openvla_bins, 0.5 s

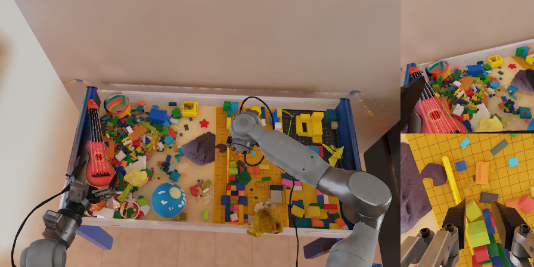R 140 65 1296, 4 30 95, 95 28 -13, 30. L -288 96 1040, 29 -68 67, 95 29 -12, 100. Camera 1283, 2 -44 -90

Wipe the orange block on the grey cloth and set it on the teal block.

138 123 140 126 129 133 79 128 128 128 128 128 128 255
